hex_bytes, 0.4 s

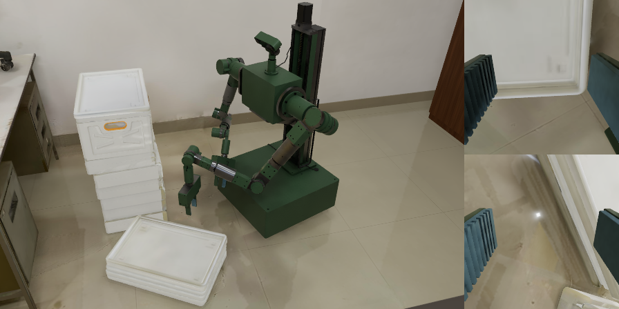R -66 1406 1765, -14 76 -63, -63 -56 -53, 60. L -195 1318 1470, 0 100 1, 34 -1 94, 57. Base. Head 0 34. Camera 1666, 0 56 83, 100 0 0

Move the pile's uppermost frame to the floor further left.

8008008008008008005198008008008008008005A68E679581C800800
